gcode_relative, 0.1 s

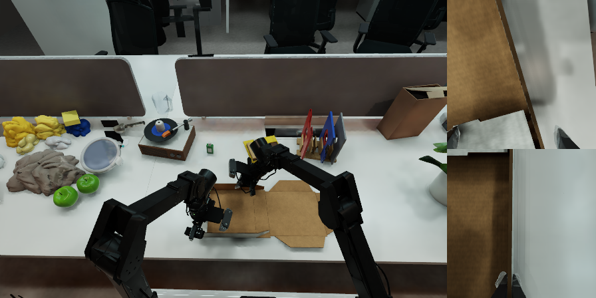R 429 41 39, -3 59 -81, 100 1 -3, 3. L 257 165 50, -8 -8 -99, -96 26 6, 68. Camera -66 76 819, 66 3 -75, 2 -100 -2

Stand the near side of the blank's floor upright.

T1 G91 G1 X0.0 Y0.0 Z0.0 A0.0 B0.0 C0.0 S0.0
T2 G91 G1 X-0.9 Y1.6 Z0.2 A1.7 B-0.4 C-2.9 S69.6
